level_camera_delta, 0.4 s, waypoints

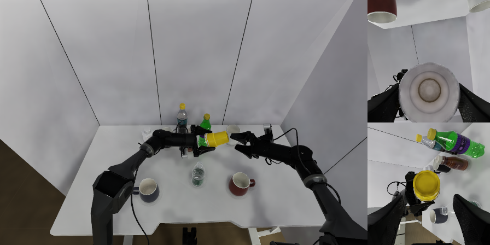R 217 556 442, -74 35 57, 43 90 0, 71. L 122 594 478, 98 16 11, -8 -18 98, 71. Camera 845, 1 71 70, 100 -1 0

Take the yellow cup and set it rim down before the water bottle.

R499501503500499501499 L500504501498499500498
